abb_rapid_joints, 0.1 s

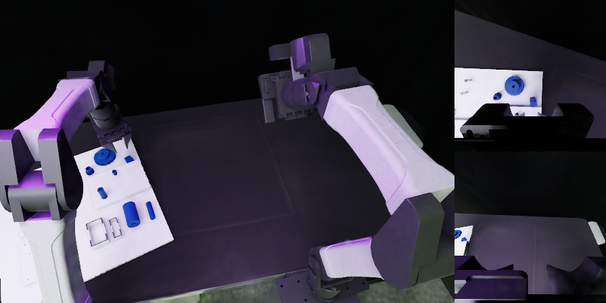R joints 0 72 70 -40 0 0, 336 -249 222, 74 1 -67, 0 -100 -1, 73. L joints -12 126 112 -58 -7 -26, 456 157 83, 33 6 -94, 26 -96 3, 28. Camera -131 8 719, 61 -16 -78, -25 -97 0
T_ROB_R: MoveAbsJ [0.3,71.9,70.1,-40.5,-0.3,0.3], vmax, fine, tool0;
T_ROB_R: g_MoveTo 73.1;
T_ROB_L: MoveAbsJ [-11.6,125.9,111.8,-57.8,-7.3,-26.1], vmax, fine, tool0;
T_ROB_L: g_MoveTo 27.8;

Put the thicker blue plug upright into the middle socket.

T_ROB_L: MoveAbsJ [-12.7,128.8,114.5,-60.5,-8.9,-29.9], vmax, fine, tool0;
T_ROB_L: g_MoveTo 33.4;
